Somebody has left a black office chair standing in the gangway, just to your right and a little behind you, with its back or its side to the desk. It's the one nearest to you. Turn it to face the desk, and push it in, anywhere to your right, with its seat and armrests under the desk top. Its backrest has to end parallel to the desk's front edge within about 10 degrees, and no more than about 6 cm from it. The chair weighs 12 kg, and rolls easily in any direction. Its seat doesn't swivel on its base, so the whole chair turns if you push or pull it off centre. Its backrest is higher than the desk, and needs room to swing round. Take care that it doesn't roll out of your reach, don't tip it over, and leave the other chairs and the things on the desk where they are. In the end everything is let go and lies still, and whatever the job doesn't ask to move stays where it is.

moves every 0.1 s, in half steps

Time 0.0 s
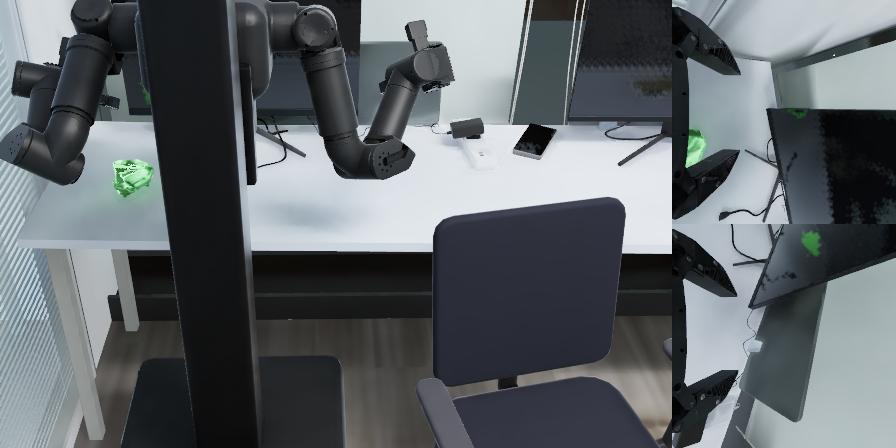C533 R548725760470557577592497539108e518719649 L358727737523556580596501472108e367693606

R514496497500506500500
R528492496502512500500
R563478486504528502500
R589470476506542502500e498500494
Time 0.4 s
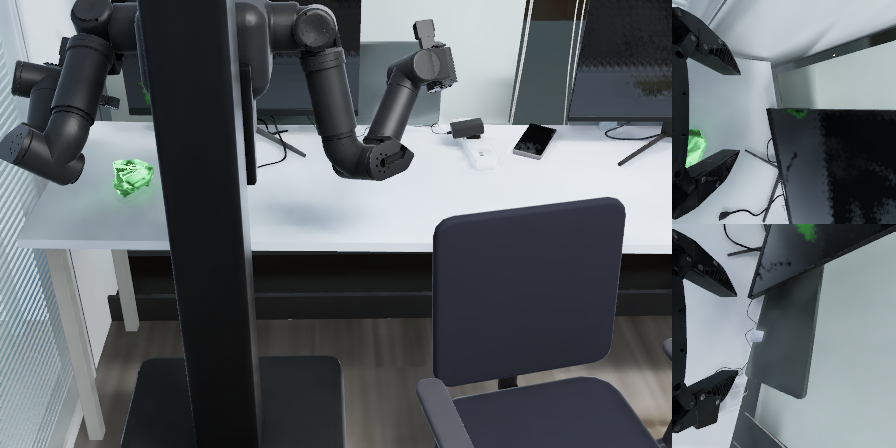C533 R557723758481555581597497524108e518719649 L358727737523556580596501472108e367693606

R610462461506552500500e497500492
R617462444504556500500
R618458434504560500500
R611456426504558500500
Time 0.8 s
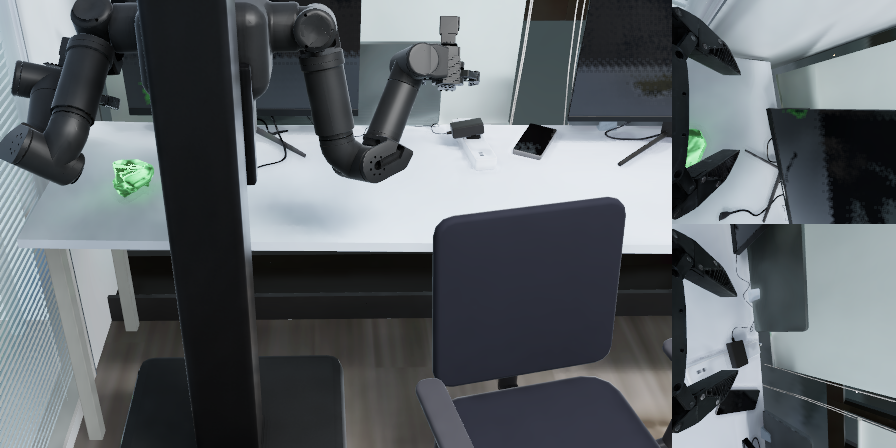C533 R581716746516554583598497483108e517720650 L358727737523556580596501472108e367693606

R603456415504558500500
R598458405502558500500
R587460398500558500500
R583460392498556500500
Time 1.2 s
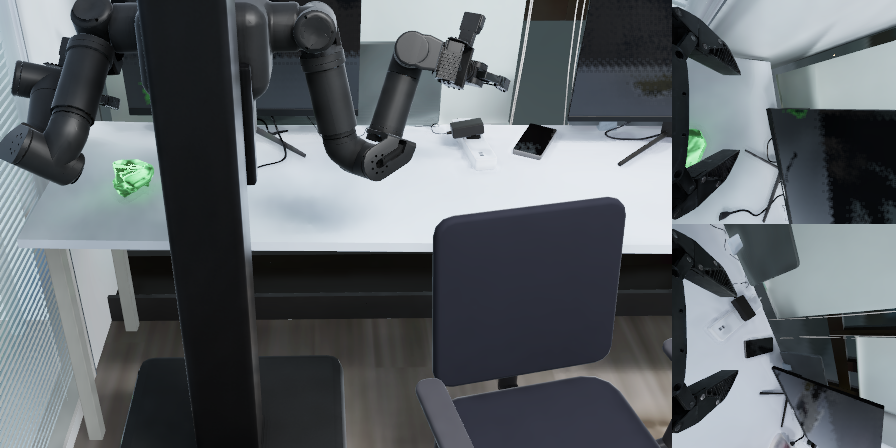C533 R602708725549554569583497444108e519720655 L358727737523556580596501472108e367693606

R567464393498554504500
R568470377497560508500e512494619
R568468349497570510500e468474735
R567470329495578512500e471446760
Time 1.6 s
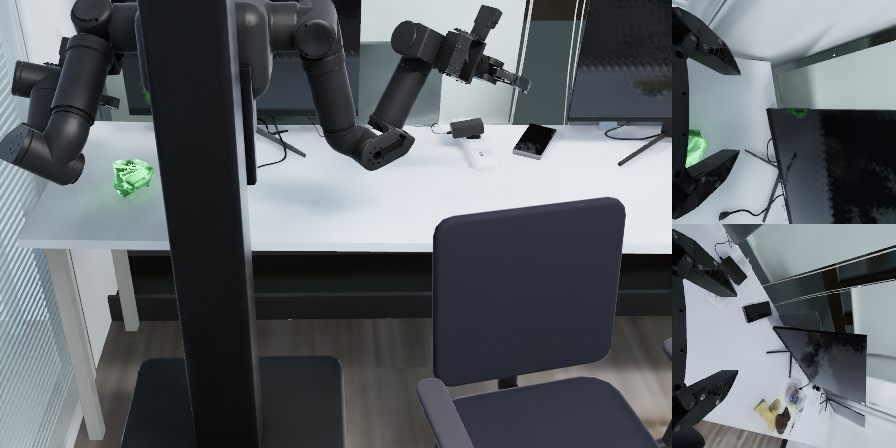C533 R615700703570554547560492420108e520718675 L358727737523556580596501472108e367693606

R540494323500578524500e495424729
R523504338506570528500e532416654
R515496365509558519500
R509488365503552514500
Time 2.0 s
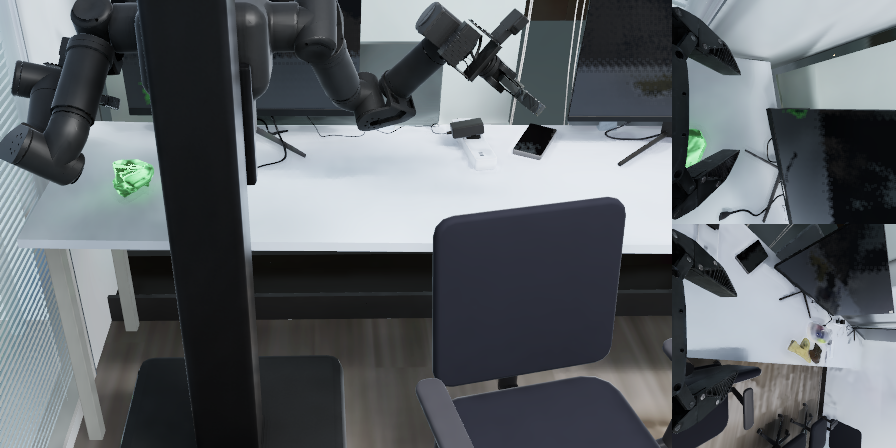C533 R619699670575565511516498401108e525704703 L358727737523556580596501472108e367693606

R497492364503552514500e559430542
R489496362503552516500e561418542
R471502370507550518500
R461504368507552518500
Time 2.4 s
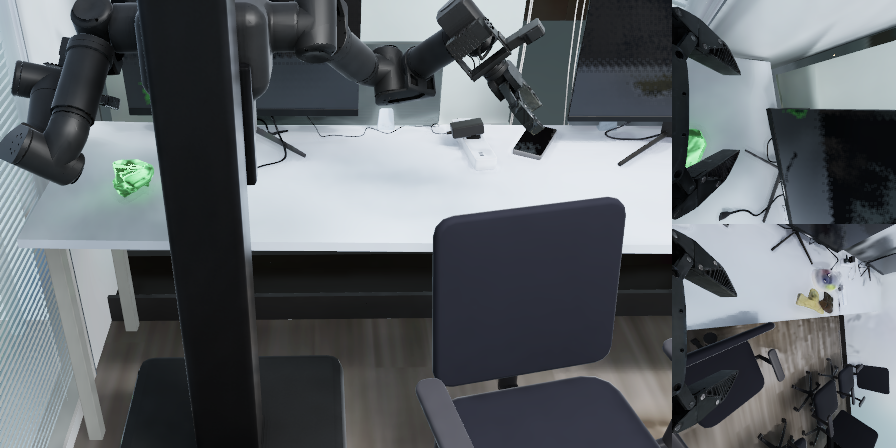C533 R615698641566574484479498402108e538690708 L358727737523556580596501472108e367693606

R444510375509552519500e563416508
R432514382511550519500e563406506
R432518416515542515500
R438518438513532513500
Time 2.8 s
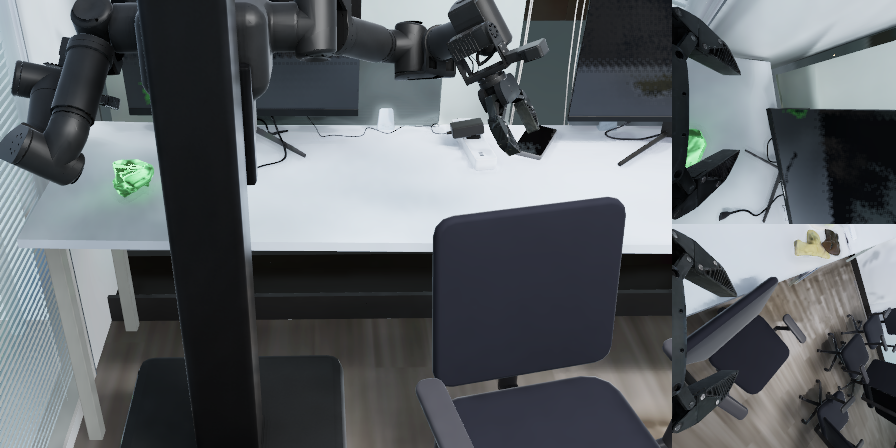C533 R602700619548583470448499415108e549676707 L358727737523556580596501472108e367693606

R457514463507520508500
R472510478504514504500e510466505
R485506491502506504500e505470510
hold
